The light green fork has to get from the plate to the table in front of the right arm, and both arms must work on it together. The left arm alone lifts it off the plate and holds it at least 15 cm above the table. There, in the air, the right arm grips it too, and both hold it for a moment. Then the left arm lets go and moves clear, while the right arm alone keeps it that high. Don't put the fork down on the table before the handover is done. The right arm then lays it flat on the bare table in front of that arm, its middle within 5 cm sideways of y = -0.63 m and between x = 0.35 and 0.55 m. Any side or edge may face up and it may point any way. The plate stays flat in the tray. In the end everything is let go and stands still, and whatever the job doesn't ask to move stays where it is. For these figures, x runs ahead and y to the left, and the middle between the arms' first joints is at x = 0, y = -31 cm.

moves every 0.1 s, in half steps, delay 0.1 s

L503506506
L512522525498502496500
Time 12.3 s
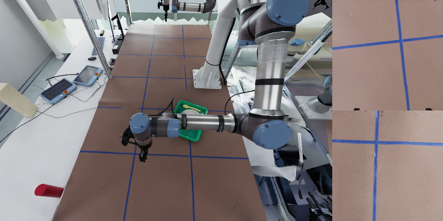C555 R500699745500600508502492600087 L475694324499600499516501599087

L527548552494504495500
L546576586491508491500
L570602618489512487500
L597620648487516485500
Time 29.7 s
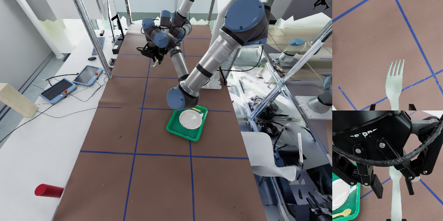C555 R491673506488578439420529553017 L483672495512598517415501553051

L490426431500500500536
L488410403500500500534
L486400381500500500523
L485402375500500500508
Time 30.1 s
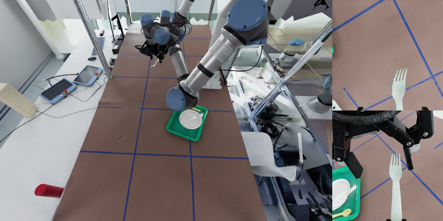C555 R491673506488578439420529553017 L482663486512598517415501553087

L485406373
L489420391
L490434407
L494452430
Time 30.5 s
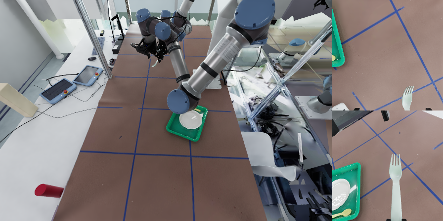C555 R491673506488578439420529553017 L480652472512598517416501553087

L496466450
L497480468
L498488482
L499494490
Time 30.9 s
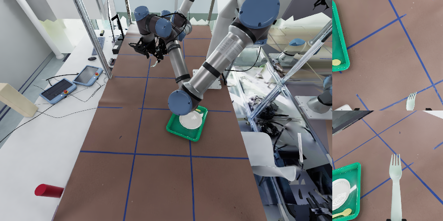C555 R491674506488578439420529553017 L480649467512598517416501553087

L499496494
L498498496
hold
hold
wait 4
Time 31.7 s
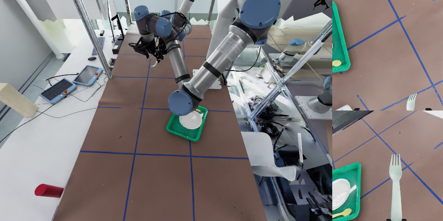C555 R491674506488578439420529553017 L479648466512598517415501553087

R497512510
R491542535502500502490
R480584576504500506490
R471636627507502509490
R466682686509502513490
R472652659509502511490
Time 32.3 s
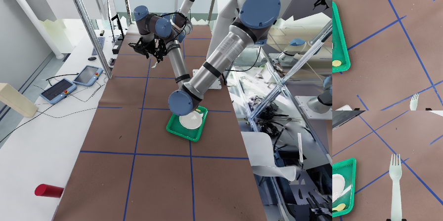C555 R489685516486579440420526554017 L479648466512598517415501553087

R477672703509500513490
R487686746511500515490
R492650705509500513490
R503662751513500515490
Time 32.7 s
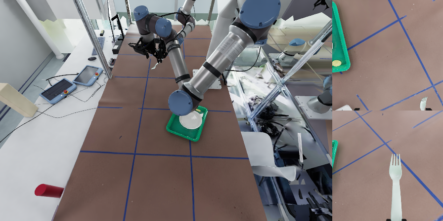C555 R487707541481581444418519555017 L479648466512598517415501553087

R506616690509500511490
R520626735511500513490
R518592681509500511490
R532602728511500513490
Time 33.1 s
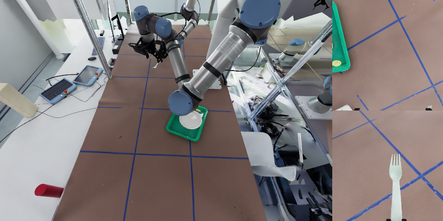C555 R488722567477582447418513555017 L479648466512598517415501553087

R547600763513500515490
R541578717511500511490
R550572735511500511490
R556558726511500511490
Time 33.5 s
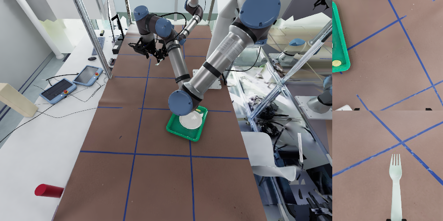C555 R493733594473583451417506556017 L479648466512598517415501553087

R557546714511500511490
R549534674509500509490
R534520619506500505490
R520510573
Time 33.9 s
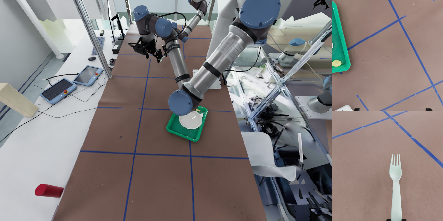C555 R499738618470584454417500556017 L479648466512598517415501553087

R509506537
R504502520
R501502510
R499500506
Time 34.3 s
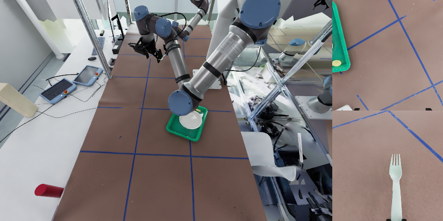C555 R501739622469584455417499556017 L479648466512598517415501553087

hold
hold
hold
hold
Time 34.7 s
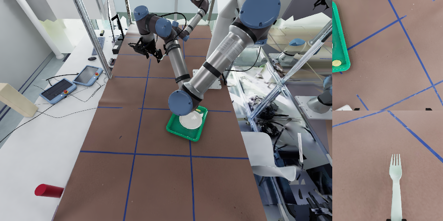C555 R500739623469584455417499556017 L479648466512598517415501553087

R500500496
R500500496
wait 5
R502512500
R502522500
R502534498
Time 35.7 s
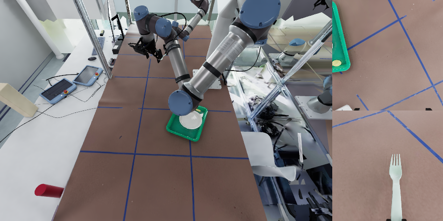C555 R500740623469584455417499556017 L479648466512598517415501553087

R502540498500498502490
R500538498
R500536498
R500530498
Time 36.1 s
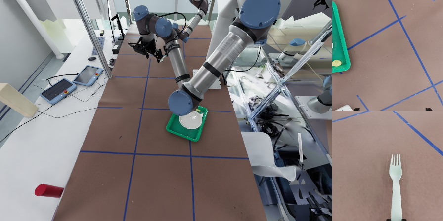C555 R500744622469584455417499555017 L479648466512598517415501553087

R500524498
R500518498
R500512500
R500506500500500500523
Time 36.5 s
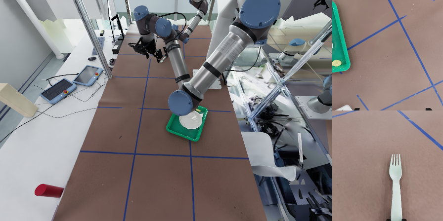C555 R500747622469584455417498555017 L479648466512598517415501553087

R500502500500500500523
R502498500500500500523
R502494500500500500523
R504478504500500500540
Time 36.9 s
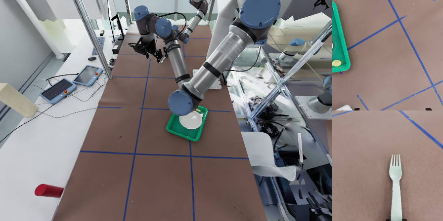C555 R500747622469584455417498555034 L479648466512598517415501553087

R507464507500500500540
R514438523500500500540
R521414536500500500540
R531400552500500500539
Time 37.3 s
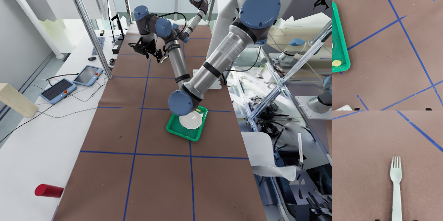C555 R502742624469584455417499555063 L479648466512598517415501553087

R538394563500500500524
R538404563500500500510
R535416557500500500507
R528438546
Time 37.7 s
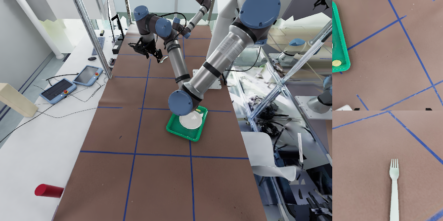C555 R506731631469584455417499555087 L479648466512598517415501553087

R519454533
R512472521
R507482513
R503490508
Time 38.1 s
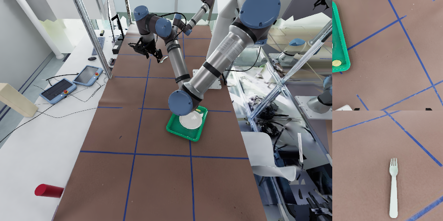C555 R508726634469584455417499555087 L479648466512598517415501553087

R502494504
R500496502
R500496500
hold
hold
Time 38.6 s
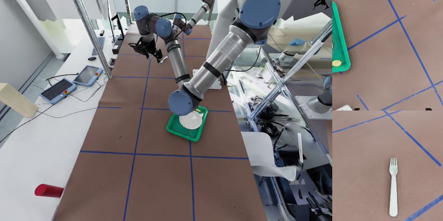C555 R508725635469584455417499555087 L479648466512598517415501553087

hold
hold
hold
hold
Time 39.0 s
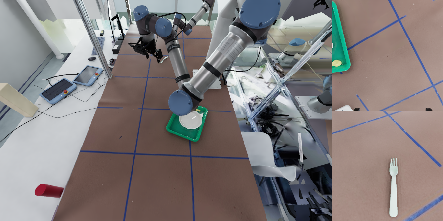C555 R508725635469584455416499555087 L479648466512598517415501553087

hold
hold
hold
hold
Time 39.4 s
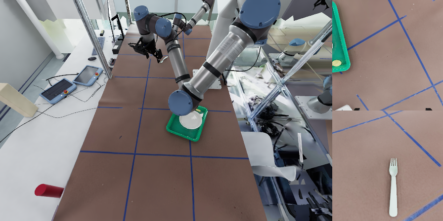C555 R508725635469584455417499555087 L479648466512598517415501553087

hold
hold
hold
hold
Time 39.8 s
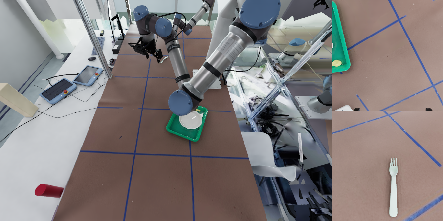C555 R508725635469584455417499555087 L479648466512598517415501553087

hold
hold
hold
hold
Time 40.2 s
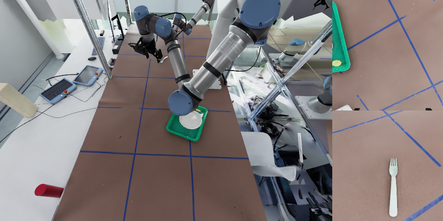C555 R508725635469584455417499555087 L479648466512598517415501553087

done
